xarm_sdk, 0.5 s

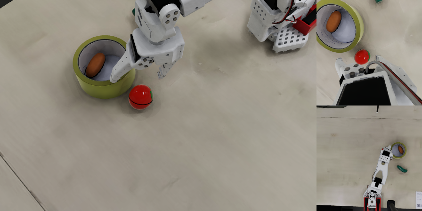R 235 -59 57, 8 -2 -100, -87 49 -8, 64. Camera 414 169 530, -29 -34 -89, -74 67 -2
arm.set_servo_cartesian([234.8, -59.5, 57.3, -175.3, 1.1, -119.1])
arm.set_gripper_position(476)

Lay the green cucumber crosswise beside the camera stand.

arm.set_servo_cartesian([253.1, -51.2, 21.8, -174.9, 1.2, -116.0])
arm.set_gripper_position(475)
